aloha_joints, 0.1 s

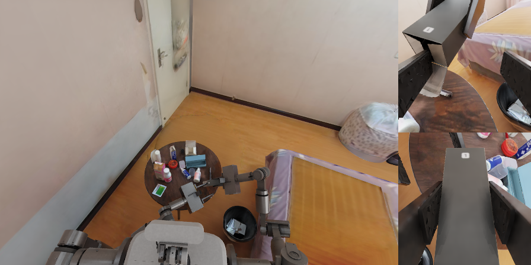R joints 139 -76 -97 -86 61 106 -76, 516 -164 739, 21 67 -71, 91 13 39, 37. L joints -90 -102 148 -102 10 35 16, 481 -122 709, 56 -80 -21, -81 -50 -30, 66. Camera -114 -56 1858, 69 1 -72, 5 -100 3
[-1.566, -1.786, 2.591, -1.788, 0.172, 0.608, 0.271, 0.70, 2.434, -1.334, -1.687, -1.503, 1.061, 1.854, -1.330, 0.40]

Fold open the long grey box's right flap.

[-1.560, -1.790, 2.594, -1.785, 0.182, 0.602, 0.264, 0.70, 2.435, -1.336, -1.687, -1.503, 1.066, 1.860, -1.330, 0.28]
